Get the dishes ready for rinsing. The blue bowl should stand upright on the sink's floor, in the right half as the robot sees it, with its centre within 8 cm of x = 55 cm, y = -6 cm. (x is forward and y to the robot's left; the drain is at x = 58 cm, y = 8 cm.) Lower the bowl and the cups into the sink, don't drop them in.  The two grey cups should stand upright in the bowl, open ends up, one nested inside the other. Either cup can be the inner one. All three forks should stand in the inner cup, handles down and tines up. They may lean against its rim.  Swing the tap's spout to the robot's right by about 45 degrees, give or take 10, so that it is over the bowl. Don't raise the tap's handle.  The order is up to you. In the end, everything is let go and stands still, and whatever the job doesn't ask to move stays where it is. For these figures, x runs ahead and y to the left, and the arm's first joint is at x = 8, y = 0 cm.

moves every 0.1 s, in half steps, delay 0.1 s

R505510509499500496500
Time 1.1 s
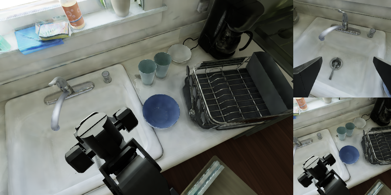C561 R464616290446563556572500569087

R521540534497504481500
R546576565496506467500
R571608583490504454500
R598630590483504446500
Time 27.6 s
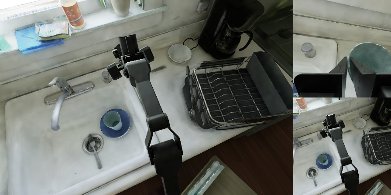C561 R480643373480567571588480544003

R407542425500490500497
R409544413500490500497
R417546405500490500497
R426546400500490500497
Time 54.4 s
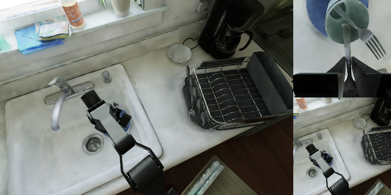C561 R463685333505586550410482541007

R495532493498494498493
R498504500
hold
hold
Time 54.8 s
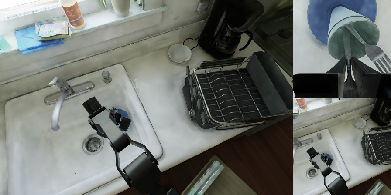C561 R462692331505587549408484536007

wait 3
R498512500501498496493
R494522499501498494493
R490528496503498492493
R492520497503498494493
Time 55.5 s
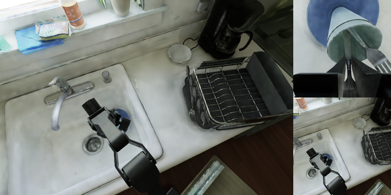C561 R462695331506586550408486536007

R498510500500500498523
R500504500498500500523
R502502500500500500519
hold
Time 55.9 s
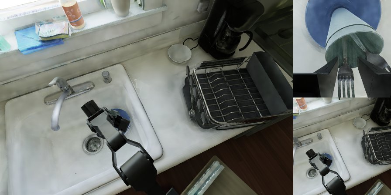C561 R461696331508586550407487535031

hold
hold
hold
hold
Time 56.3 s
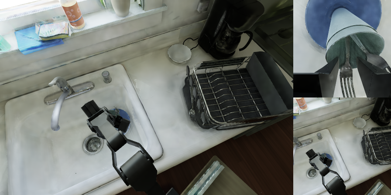C561 R461697331507586551407487535029

R499480492500500500512
R499464484500500500512
R496428467500500500510
R496402455
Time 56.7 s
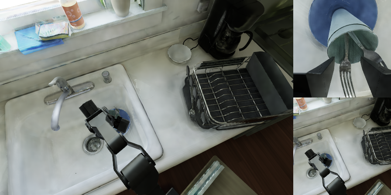C561 R461691328507586550407487534043

R536406466506512503500
R582424484509522508500
R609438494510528510494
R605434492510526510494
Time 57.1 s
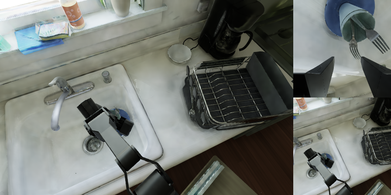C561 R470674323510584553411483543044

R603434489510526510494
R605434492510528510500
R603434491510528510495
R603434489510528510500
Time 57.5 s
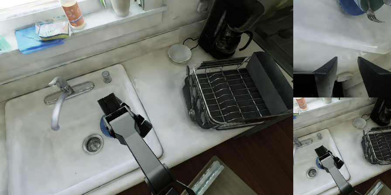C561 R491660322514581557422474557034

R603434489510526510500
R603434489510526510500
R603434489510526510493
R603434489510526510493
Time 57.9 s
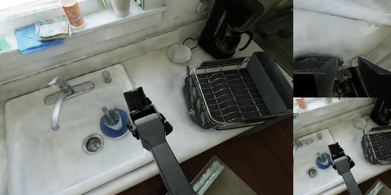C561 R512646320519578559436464568031

R562458494507516505500
R521486497504506503500
hold
hold
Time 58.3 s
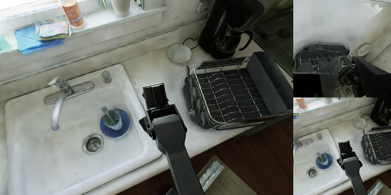C561 R522639319522576561444459572028

hold
hold
R504506503
R517520509502506502500
R534542514505514505500
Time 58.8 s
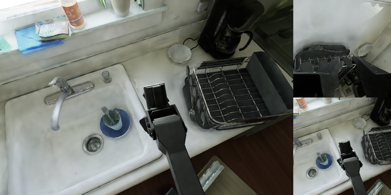C561 R523640319522576561445458572028

R550560515509520508500
R563572511510524510500
R573578502512526510500
R576582493512528510500
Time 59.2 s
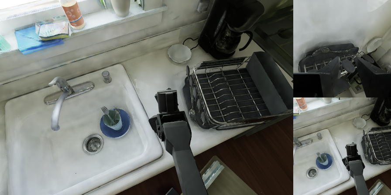C561 R534653321527574562458451577028

R576578483513528508500
R569568475513526508500
R557556473511522508500
R543542477509516506500
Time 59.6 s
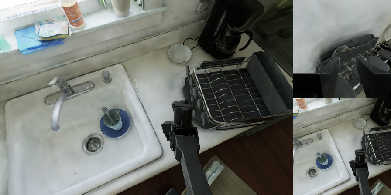C561 R549667317535570562476443578028

R525528482506510503500
R509510493
hold
hold
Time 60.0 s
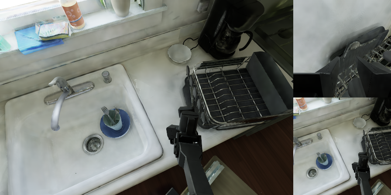C561 R553672315537569563482439577028

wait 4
R505508507
R510516514
R513520518
R513518520498498500500
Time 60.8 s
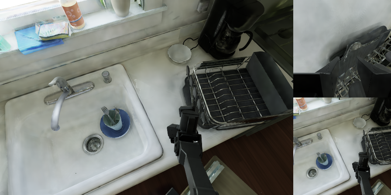C561 R554674316538569562482439577028

R513518520
R511520518
R510518514
R507510507500500500472
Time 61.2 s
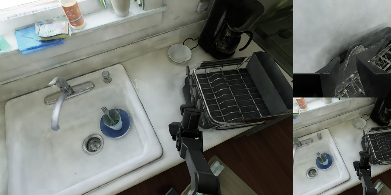C561 R557678320537569562482440578028

R502504502500498500472
R500500500500498500487
R498504498498500500492
R498504498498500500492
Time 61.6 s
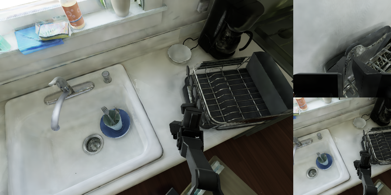C561 R557678321537568563481439577008

R498504498498500500493
R488490500509504508493
R475474506520510516493
R468464509525514519493
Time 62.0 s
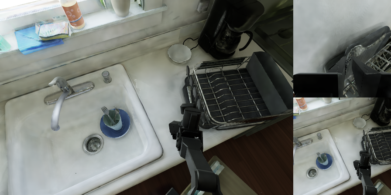C561 R556677321536568564484436576007

R468462511527512519494
R441450498509506518495
R413438487493498519500
R399430483482494519500
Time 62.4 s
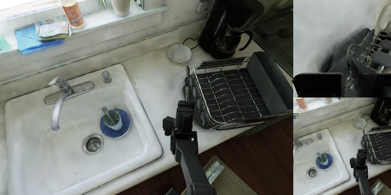C561 R546669321531565569497428569004

R403430483484496520500
R413436473482488509496
R423440462482478497496
R432444458481474491496
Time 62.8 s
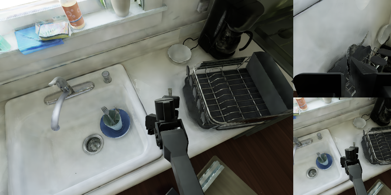C561 R527657316520577561499438579004

R433444456481474491496
R433444456479476492496
R432444458479474492496
R433444456481474493496
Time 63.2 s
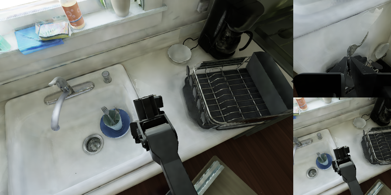C561 R513646308515584552479452585004

R433446456481474493496
R433446456481476493496
R434446456479476492496
R433446456481474493496
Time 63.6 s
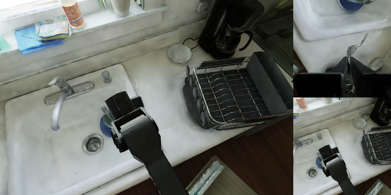C561 R500636299512590541462466586004

R433446456481474493496
R460466475489486496496
R487488494
hold
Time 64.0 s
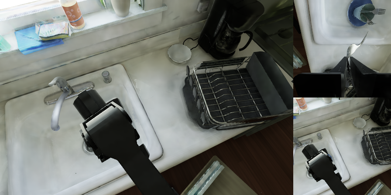C561 R489628292511594532449478583004

R500496502
R498496502
R498496502
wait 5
R497504506500498498497
R486518522495490495496
R470538544489482492497
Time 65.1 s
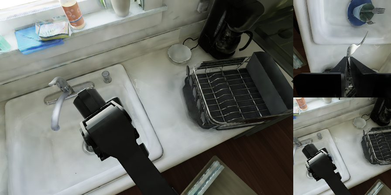C561 R489628293511594532448478583004

R459560562484474487497
R455580573480470486497
R454598577476466486497
R458612578476464488497
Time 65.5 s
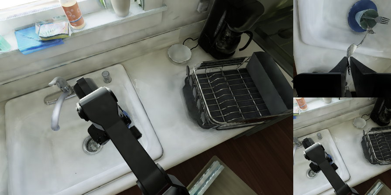C561 R481642306514596523433492574004

R465620573476464488497
R473618564477466492497
R483608550479470494497
R490586535485478495497
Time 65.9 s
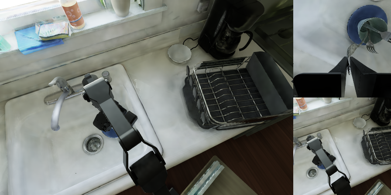C561 R475666319517598509418509556004

R492554521490486498497
R497522508496494499497
R498504502
hold
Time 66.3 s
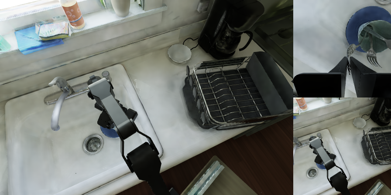C561 R474676323518598505413513548004

hold
hold
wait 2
R498512502500500498497
R495522505501498496497
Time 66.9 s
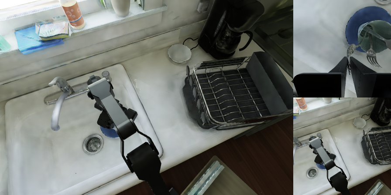C561 R474676323518598505413513548004

R493530507499496496497
R497524506
R500510502500500498526
R500502500500500500526
